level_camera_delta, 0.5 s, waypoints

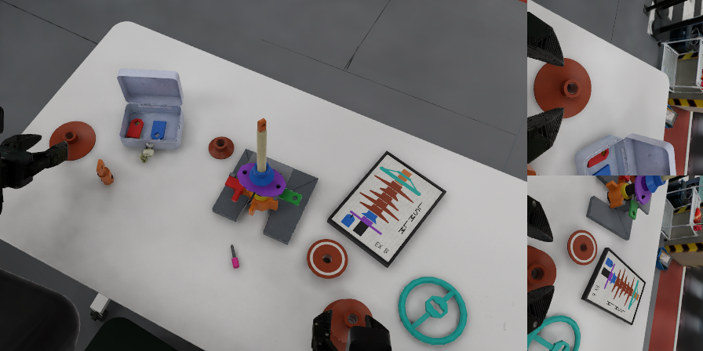R 136 823 168, 13 63 77, 99 -1 -16, 53. L -431 886 531, 19 64 74, 97 1 -25, 51. Camera 954, 0 89 46, 100 0 0

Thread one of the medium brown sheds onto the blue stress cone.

R508515465498511502503 L500500500500500500501
